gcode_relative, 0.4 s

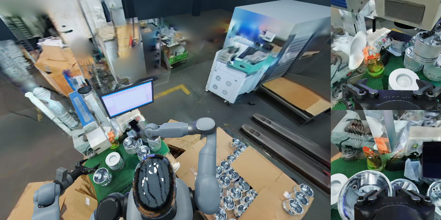R 487 209 201, 27 59 -76, 75 -63 -21, 14. L 297 453 253, 74 -31 -60, -39 -92 0, 103. Camera -84 -33 1177, 66 -3 -75, -7 -100 -2

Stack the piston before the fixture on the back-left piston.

T1 G91 G1 X38.7 Y-9.7 Z-5.2 A0.0 B0.0 C-5.3 S0.0
